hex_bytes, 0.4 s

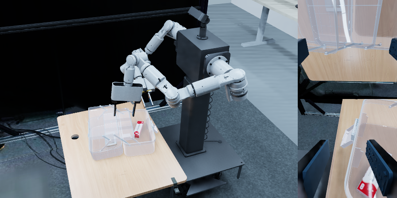R -5 1116 1567, 32 52 -80, -92 -4 -39, 41. L -137 1019 1346, -15 98 -11, 97 17 18, 94. Camera 1279, 0 56 83, 100 0 0

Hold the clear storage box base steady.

6AF80A8C082181180794F800800800800800800000
